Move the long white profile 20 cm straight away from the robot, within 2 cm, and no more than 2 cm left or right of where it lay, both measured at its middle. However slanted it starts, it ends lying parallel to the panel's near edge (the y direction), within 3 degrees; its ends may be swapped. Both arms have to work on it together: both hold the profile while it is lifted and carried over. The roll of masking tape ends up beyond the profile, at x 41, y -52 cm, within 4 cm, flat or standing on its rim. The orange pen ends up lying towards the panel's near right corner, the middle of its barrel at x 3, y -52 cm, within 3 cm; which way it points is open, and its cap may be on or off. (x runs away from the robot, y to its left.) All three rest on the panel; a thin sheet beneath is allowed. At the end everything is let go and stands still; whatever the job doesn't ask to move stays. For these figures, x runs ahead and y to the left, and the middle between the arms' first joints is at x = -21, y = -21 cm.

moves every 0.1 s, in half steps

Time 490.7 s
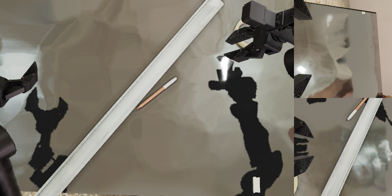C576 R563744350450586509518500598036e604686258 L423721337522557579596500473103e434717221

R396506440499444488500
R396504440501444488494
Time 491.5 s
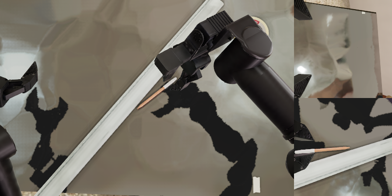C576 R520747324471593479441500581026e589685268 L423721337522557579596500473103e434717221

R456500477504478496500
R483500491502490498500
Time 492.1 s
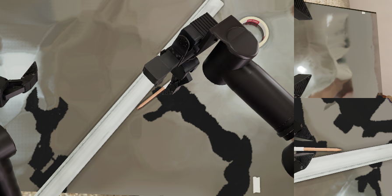C576 R516747322474594478435500576026e587684270 L423721337522557579596500473103e434717221

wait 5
R500516502
R502534502500502500500
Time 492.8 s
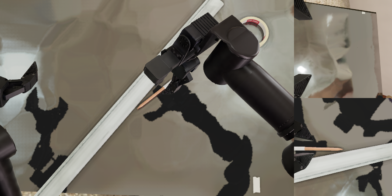C576 R516749323474594478435499576026e587684270 L423721337522557579596500473103e434717221

R502544500
R500548496
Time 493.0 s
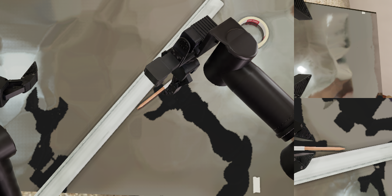C576 R516752323473594479436499577026e587685270 L423721337522557579596500473103e434717221

R500536496e498498504
R500526496e500494504
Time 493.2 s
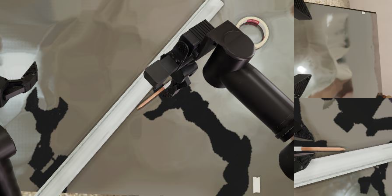C576 R516757323473594478436500577026e586685270 L423721337522557579596500473103e434717221

R504512500500500498475
R502504500500502498475
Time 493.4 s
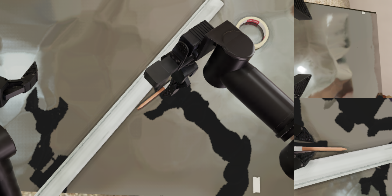C576 R516757323474594478436500577013e586685270 L423721337522557579596500473103e434717221

R500500500500500500484
R500502500500500500493
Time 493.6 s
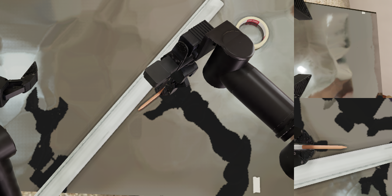C576 R516757323474594478436500577009e586685270 L423721337522557579596500473103e434717221

R500502500500500500493
R500502500500500500493
R500490500
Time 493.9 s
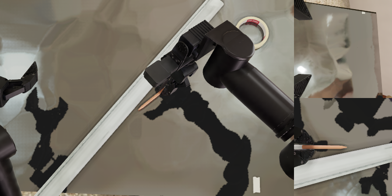C576 R516757323474594478436500577009e586684270 L423721337522557579596500473103e434717221

R500478500
R500466500
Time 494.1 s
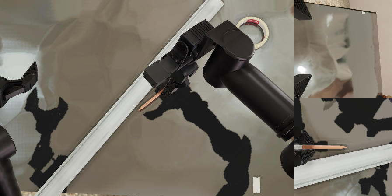C576 R516755322474594478436501577009e587684270 L423721337522557579596500473103e434717221

R500458502
R500470504
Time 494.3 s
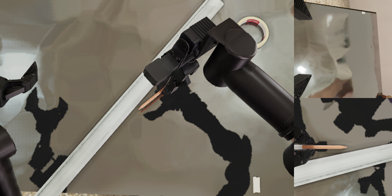C576 R516752322474594478436501577009e588683271 L423721337522557579596500473103e434717221

R498488504e506486506
Re504490506
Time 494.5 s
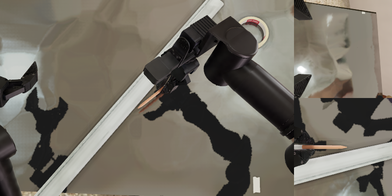C576 R516751322473594478436500577009e588682271 L423721337522557579596500473103e434717221

R504498502
hold
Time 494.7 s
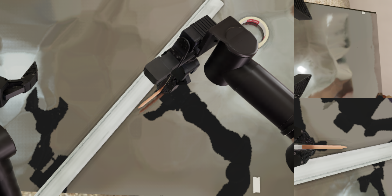C576 R516751323474594478436500577009e589682271 L423721337522557579596500473103e434717221

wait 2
R521494487
R540490475
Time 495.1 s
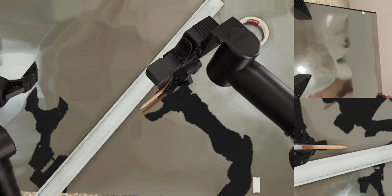C576 R519750321474594479436500577009e592681270 L423721337522557579596500473103e434717221

R578488452
R603486433
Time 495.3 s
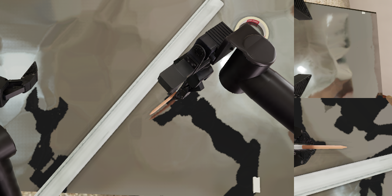C576 R527748316474594478436500577009e600681265 L423721337522557579596500473103e434717221

R622490425
R622494423
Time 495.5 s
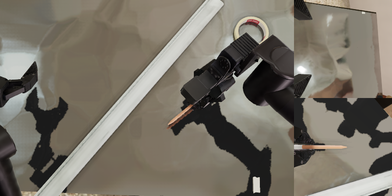C576 R540747308474594478436500577009e611678256 L423721337522557579596500473103e434717221

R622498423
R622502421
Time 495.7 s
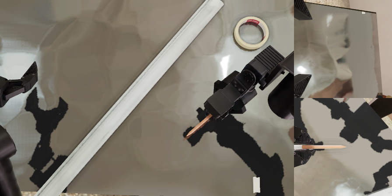C576 R552746301473594479436499577004e621673247 L423721337522557579596500473103e434717221

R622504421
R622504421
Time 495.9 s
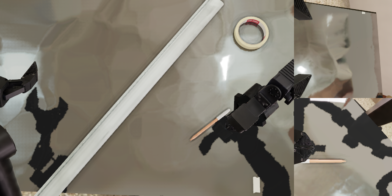C576 R564747293473594479436499577000e628667238 L423721337522557579596500473103e434717221

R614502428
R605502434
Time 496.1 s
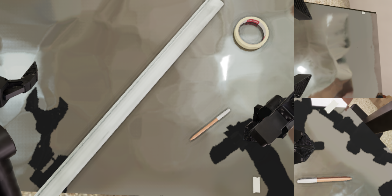C576 R573747287473594479436499577000e632661232 L423721337522557579596500473103e434717221

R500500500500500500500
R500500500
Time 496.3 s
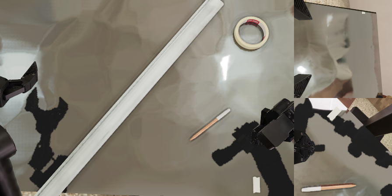C576 R576747285474594478436500577000e634658230 L423721337522557579596500473103e434717221

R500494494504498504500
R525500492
